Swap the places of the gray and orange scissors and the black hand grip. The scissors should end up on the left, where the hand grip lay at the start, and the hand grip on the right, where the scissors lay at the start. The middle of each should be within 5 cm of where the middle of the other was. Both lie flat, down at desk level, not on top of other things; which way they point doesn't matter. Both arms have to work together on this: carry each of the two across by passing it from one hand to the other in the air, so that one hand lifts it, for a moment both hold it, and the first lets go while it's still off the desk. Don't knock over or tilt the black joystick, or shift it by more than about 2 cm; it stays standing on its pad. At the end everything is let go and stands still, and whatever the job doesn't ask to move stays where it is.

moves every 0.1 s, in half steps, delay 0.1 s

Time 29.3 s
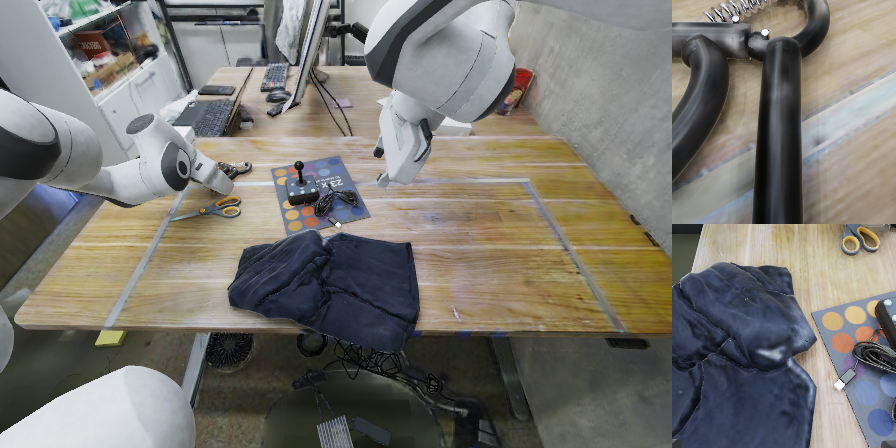C546 R519592371458591501502500600077e562492266 L409653430521592533586499449049e400549313

hold
L499494503
L500494500
L501496497
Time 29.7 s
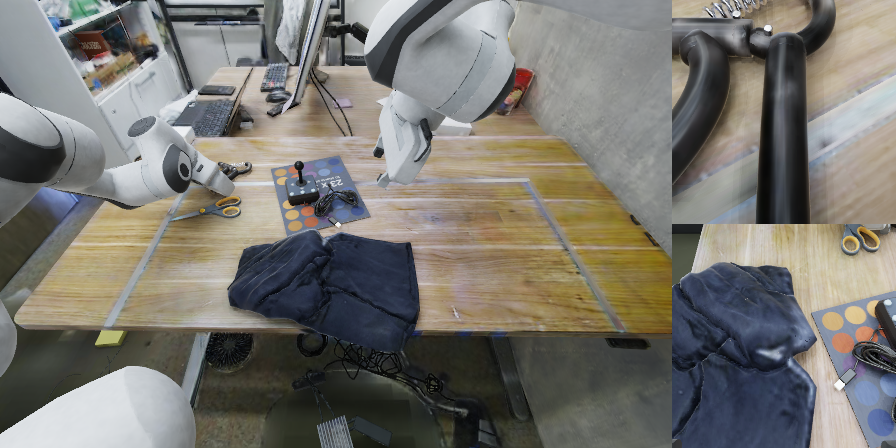C546 R519592371458591501502500600077e562492266 L408654431521592534586499449049e400550314

L501496497
L501496497
L501496497
L501496497
L499496498
L499496498
L498496496498502501460
L498496496498502501460
L500496496498500501468
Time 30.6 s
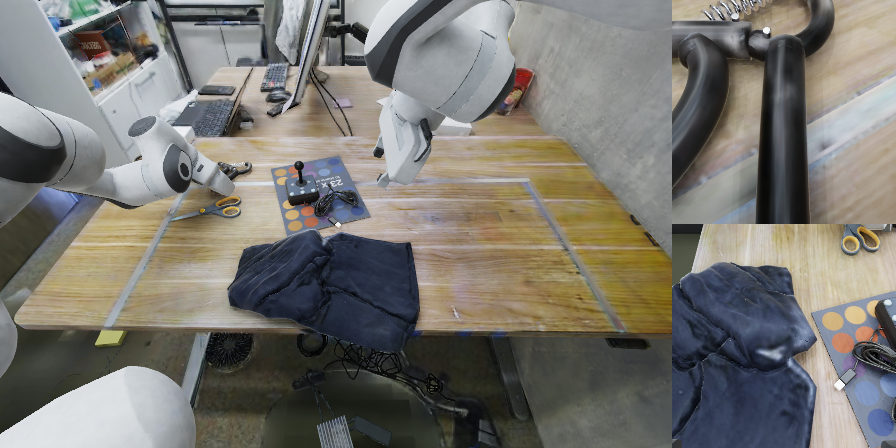C546 R519592371458591501502500600077e562492266 L408654431521592534586500449026e400550314

L500496496498500501480
L500496496498500501480
L500496496498500501480
L500474496
L500454496
L500408496
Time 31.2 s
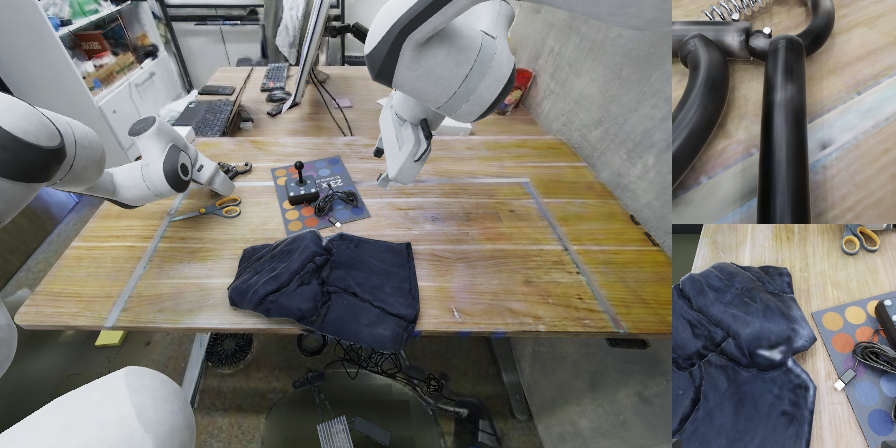C546 R519592371458591501502500600077e562492266 L408653432520592534586500449021e401549314

L500366496
L503326486
L505304476495500498490
L532312447492508497490
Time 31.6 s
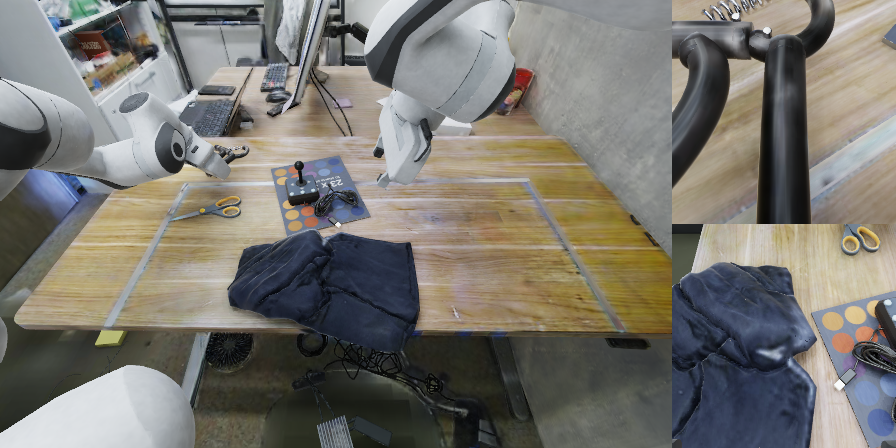C546 R519592371458591501502500600077e562492266 L408633436519591536585503447021e402540310

L559332420492516497490
L597388391492528497490
L621438370492538497490
L635480357492544497490
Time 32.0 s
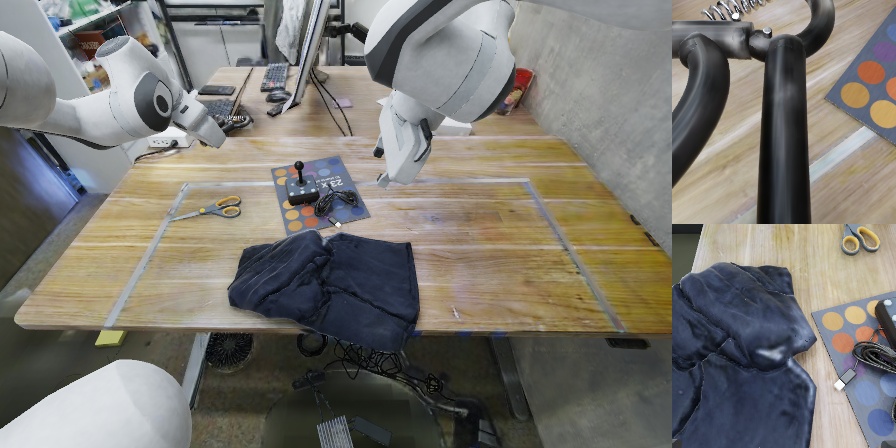C546 R519592371458591501502500600077e562492266 L416613431522591534580503440021e403527303

L637502352492546497490
L634506356495546498490
L629502360497544499490
L628500362498544501490
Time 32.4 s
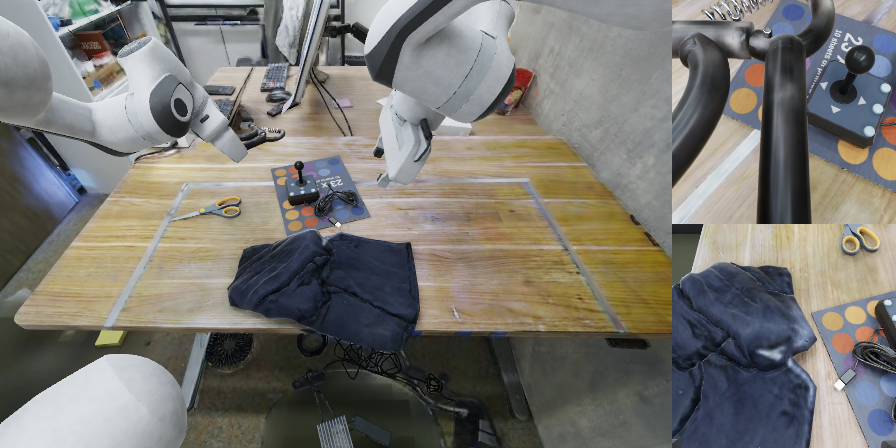C546 R519592371458591501502500600077e562492266 L441612412532592524560500420021e405517296

L626498363498544501490
L625498364499544503490
L623500365499544503490
L619504366497544503490
